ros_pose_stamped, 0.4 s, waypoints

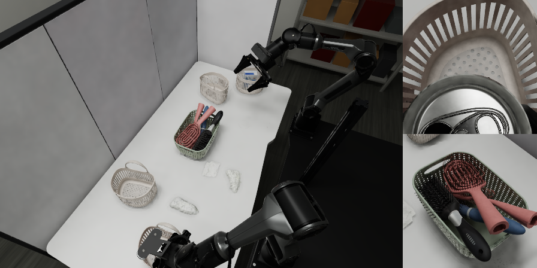R 288 -185 292, 59 59 -56, 75 -65 11, 100. L 302 456 119, 51 -7 -86, -15 -99 0, 54. Camera 137 558 897, 25 -56 -79, -91 -41 0
right_pose: {position: {x: 0.2879, y: -0.1848, z: 0.2918}, orientation: {x: -0.792, y: -0.389, z: -0.446, w: 0.152}}
right_gripper: {position: 0.0998}
left_pose: {position: {x: 0.3024, y: 0.4559, z: 0.1193}, orientation: {x: 0.961, y: -0.071, z: 0.268, w: 0.018}}
left_gripper: {position: 0.0544}

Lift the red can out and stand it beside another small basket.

right_pose: {position: {x: 0.2878, y: -0.1848, z: 0.2917}, orientation: {x: -0.792, y: -0.389, z: -0.446, w: 0.152}}
left_pose: {position: {x: 0.3181, y: 0.4580, z: 0.2280}, orientation: {x: 0.960, y: -0.073, z: 0.270, w: 0.021}}
left_gripper: {position: 0.0497}
